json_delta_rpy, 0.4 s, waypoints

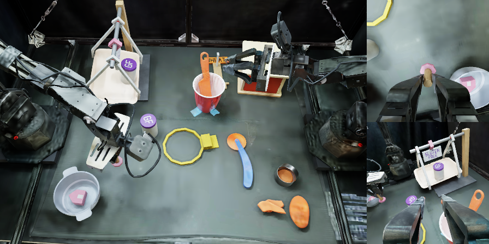R 89 -106 260, 25 96 -14, 94 -28 -20, 22. L -103 189 96, -2 0 -100, -95 31 1, 13. Camera -427 -3 812, 52 1 -85, 3 -100 0

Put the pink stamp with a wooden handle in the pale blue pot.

{"right": {"position": {"x": -0.1, "y": -0.1, "z": -0.1}, "rotation": {"roll": -0.1, "pitch": 0.1, "yaw": -0.1}, "grip": 0.36}, "left": {"position": {"x": -77.2, "y": 59.3, "z": 12.0}, "rotation": {"roll": 0.7, "pitch": 0.4, "yaw": 14.8}, "grip": 0.00}}
